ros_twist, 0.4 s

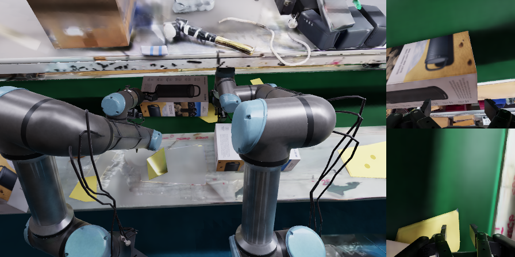R 609 -113 22, 0 0 -100, -98 -22 0, 44. L 665 232 143, 77 -19 -61, 24 97 0, 88. Camera -96 10 972, 56 0 -83, 0 -100 0

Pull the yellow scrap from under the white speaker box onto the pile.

right_twist: {linear: {x: 0.004, y: -0.002, z: -0.019}, angular: {x: 0.00, y: 0.00, z: 0.02}}
right_gripper: {position: 0.032}
left_twist: {linear: {x: 0.007, y: 0.003, z: -0.015}, angular: {x: 0.01, y: 0.00, z: 0.00}}
left_gripper: {position: 0.048}
